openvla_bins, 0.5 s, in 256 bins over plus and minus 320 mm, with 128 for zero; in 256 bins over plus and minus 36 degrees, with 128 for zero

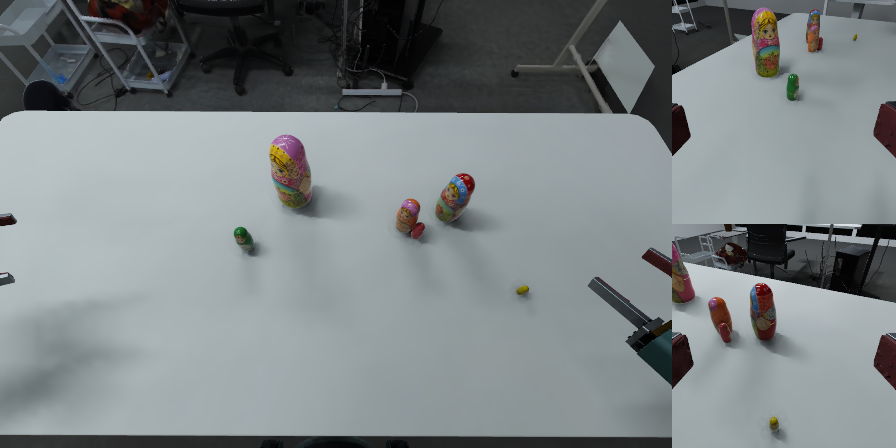R 375 63 408, -39 -62 68, 91 -36 20, 86. L -447 33 426, 86 -19 46, 42 79 -44, 86. Base. Head 0 62. Camera 589, 0 -47 -88

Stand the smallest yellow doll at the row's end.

128 144 160 101 147 153 255 128 128 128 128 128 128 255 128 128 128 128 128
